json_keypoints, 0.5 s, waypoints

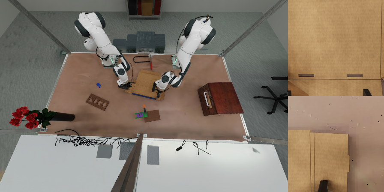R 395 -199 27, 1 -1 -100, -23 -97 0, 0. L 485 196 47, 2 -6 -100, -97 22 -3, 88. Camera 854 35 1063, -31 -2 -95, -2 100 -1
{"right": {"points": [393.6, -198.0, 146.5, 397.7, -188.8, 26.5, 392.9, -208.7, 26.6]}, "left": {"points": [483.0, 202.5, 166.8, 432.6, 207.6, 45.4, 537.8, 183.8, 48.7]}}

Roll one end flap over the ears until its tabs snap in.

{"right": {"points": [395.3, -208.0, 133.3, 397.3, -197.3, 13.4, 392.9, -216.8, 13.3]}, "left": {"points": [469.4, 200.4, 160.5, 414.3, 205.8, 41.1, 520.2, 183.1, 40.3]}}
